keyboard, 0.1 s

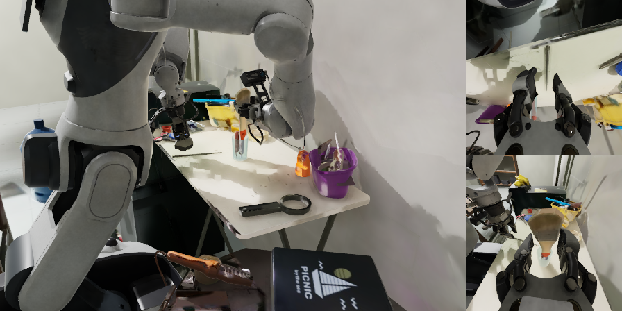R 33 344 1154, -49 9 87, 87 -6 50, 47. L -167 493 1198, 17 99 4, -22 0 97, 28. Camera 536, 0 41 91, 100 0 0

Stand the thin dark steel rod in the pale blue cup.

R> f9 x19
